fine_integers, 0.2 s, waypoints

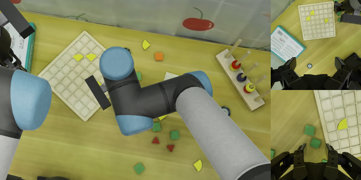R 349 86 58, 0 0 -100, 77 64 0, 42. L 325 314 331, 0 -2 -100, -67 -74 1, 85. Camera 138 15 1012, 23 3 -97, 13 -99 0
34855,8634,5812,-13265,-28459,19,4230,32491,31378,33098,29163,-11263,104,8495

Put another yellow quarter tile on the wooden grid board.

31789,-120,5031,-6229,-30778,20,4245,32496,31400,33102,29167,-11263,103,8493
